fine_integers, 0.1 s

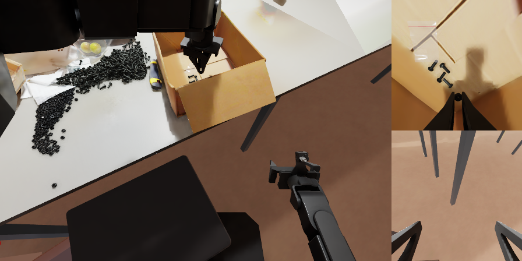R 421 -292 -135, 82 -11 -56, -3 -99 14, 99. L 650 10 83, -1 0 -100, -33 -94 0, 9. Base. Camera 218 24 455, 50 1 -87, 0 -100 -1
42138,-29166,-13528,26559,535,13954,9924,65031,1039,8267,30950,-5256,-111,934,0,0,0

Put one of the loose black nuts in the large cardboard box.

42133,-29153,-13545,26565,548,13951,9924,65263,934,6843,30968,-5176,-122,0,0,0,-4
